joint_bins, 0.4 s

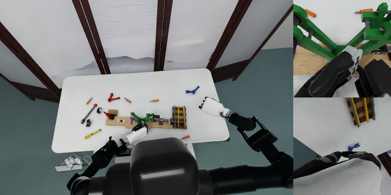R joints 40 -85 27 97 -130 -26 24, 391 -347 220, 35 -2 -94, 49 86 17, 0, tips -17 148 181, -14 172 188, -25 143 149, -46 148 144, -68 151 138. L joints -8 10 -49 -94 -125 22 -12, 371 21 54, 70 -9 -70, -12 -99 1, 25, tips 44 119 189, 45 184 194, 49 130 149, 69 135 140, 89 138 130. Camera -7 12 1143, 47 -3 -88, -7 -100 0

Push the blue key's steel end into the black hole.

128 128 128 128 128 128 128 0 128 128 128 128 128 128 128 128 128 128 128 128 128 128 128 130 129 128 122 127 126 125 84 128 128 128 128 128 128 128 128 128 128 128 128 128 128 128
